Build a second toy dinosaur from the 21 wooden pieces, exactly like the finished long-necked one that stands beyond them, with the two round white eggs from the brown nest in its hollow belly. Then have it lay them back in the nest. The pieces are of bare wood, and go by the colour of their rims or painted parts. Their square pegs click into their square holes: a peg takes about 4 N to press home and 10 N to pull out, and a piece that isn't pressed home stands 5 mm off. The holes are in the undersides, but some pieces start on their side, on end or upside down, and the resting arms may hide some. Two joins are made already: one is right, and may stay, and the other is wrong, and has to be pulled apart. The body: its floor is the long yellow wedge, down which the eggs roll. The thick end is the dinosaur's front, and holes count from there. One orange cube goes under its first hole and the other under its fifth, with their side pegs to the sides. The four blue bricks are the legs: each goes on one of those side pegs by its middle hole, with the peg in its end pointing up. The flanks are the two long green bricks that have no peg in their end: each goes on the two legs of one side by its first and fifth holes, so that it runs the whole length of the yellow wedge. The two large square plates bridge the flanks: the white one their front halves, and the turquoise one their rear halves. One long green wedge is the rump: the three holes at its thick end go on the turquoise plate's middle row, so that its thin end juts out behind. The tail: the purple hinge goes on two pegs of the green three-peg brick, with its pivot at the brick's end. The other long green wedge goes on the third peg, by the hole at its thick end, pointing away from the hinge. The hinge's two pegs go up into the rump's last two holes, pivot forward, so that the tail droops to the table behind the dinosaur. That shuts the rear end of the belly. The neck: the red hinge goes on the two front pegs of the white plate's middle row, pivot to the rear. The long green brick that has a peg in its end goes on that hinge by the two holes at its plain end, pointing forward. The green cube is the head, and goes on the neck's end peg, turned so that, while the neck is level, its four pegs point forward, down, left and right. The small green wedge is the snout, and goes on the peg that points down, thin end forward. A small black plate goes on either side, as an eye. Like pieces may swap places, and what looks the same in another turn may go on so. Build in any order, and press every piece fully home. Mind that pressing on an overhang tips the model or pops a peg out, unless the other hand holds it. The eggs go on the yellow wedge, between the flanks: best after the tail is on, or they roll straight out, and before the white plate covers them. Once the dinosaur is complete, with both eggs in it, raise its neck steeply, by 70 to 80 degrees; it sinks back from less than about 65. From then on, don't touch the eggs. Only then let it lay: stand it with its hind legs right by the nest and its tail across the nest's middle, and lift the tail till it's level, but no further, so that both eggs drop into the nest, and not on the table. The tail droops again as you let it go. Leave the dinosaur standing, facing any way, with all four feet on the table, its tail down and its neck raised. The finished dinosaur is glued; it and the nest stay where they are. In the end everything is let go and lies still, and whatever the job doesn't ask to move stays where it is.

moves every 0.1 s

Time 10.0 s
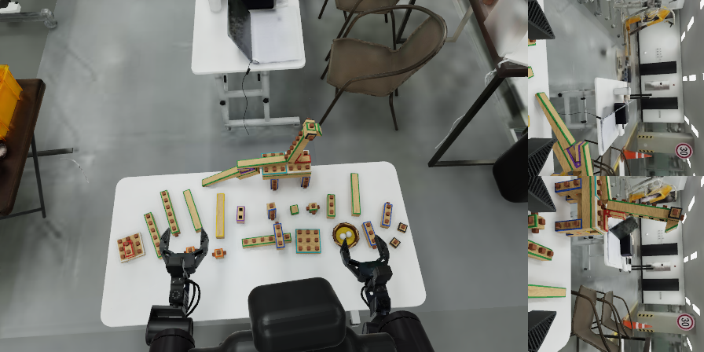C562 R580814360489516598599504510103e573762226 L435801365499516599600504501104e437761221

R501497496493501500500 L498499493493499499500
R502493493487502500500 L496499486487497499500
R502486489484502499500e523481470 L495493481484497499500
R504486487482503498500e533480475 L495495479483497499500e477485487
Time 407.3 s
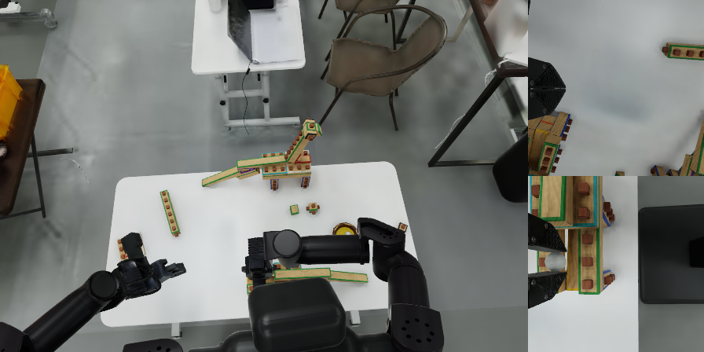C562 R495821324500600500400500496023e579739317 L434808328535589529582456536000e380699249

R496503499
R498501498
hold
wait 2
R498508500
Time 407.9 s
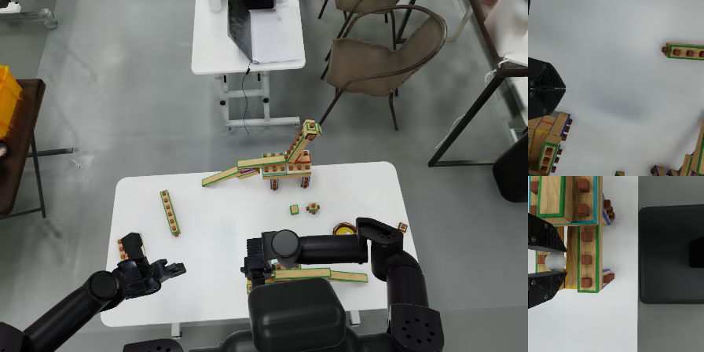C562 R494822324500600500400500495023e577739317 L434808328535589529582456536000e380699249

R497517502
R499523501
R500521499
R501518498
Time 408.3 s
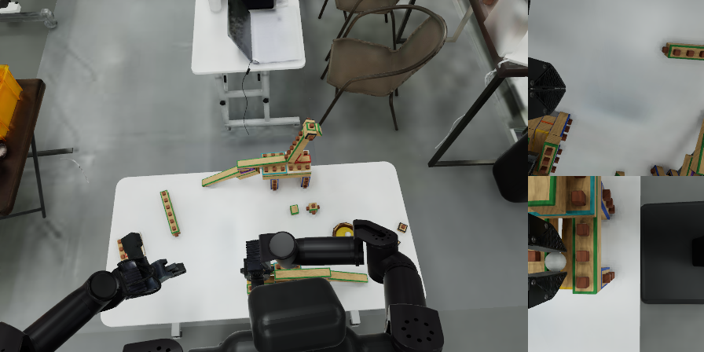C562 R494830324500600500400500495023e575740316 L434808328535589529582456536000e380699249

R501515498
R500510498
R500508498
R500508499
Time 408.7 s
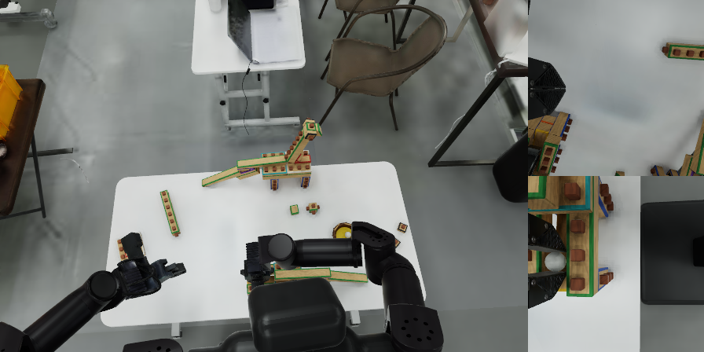C562 R494833324500600500400500495023e574741315 L434808328535589529582456536000e380699249

R501509499
R500509499
R500508499
R500506499e500506495
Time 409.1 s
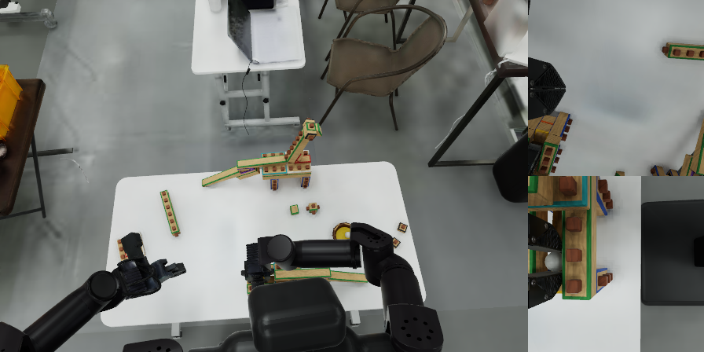C562 R494837324500600500400500495023e573742315 L434808328535589529582456536000e380699249

R500503499e501505495
R499501498
hold
hold
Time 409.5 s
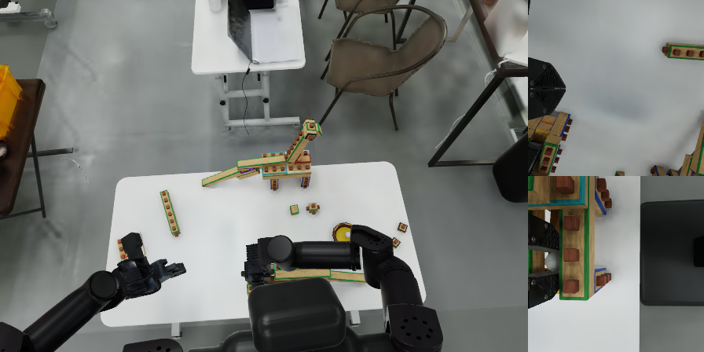C562 R494837324500600500400500495023e573743314 L434808328535589529582456536000e380699249

hold
hold
R500500500500499501514
R500500500500499501511
R501500501500500500509
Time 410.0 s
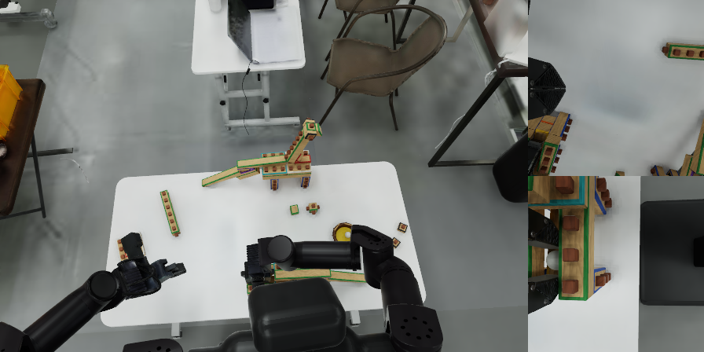C562 R494837324499600500400499494032e573743314 L434808328535589529582456536000e380699249

hold
hold
hold
hold
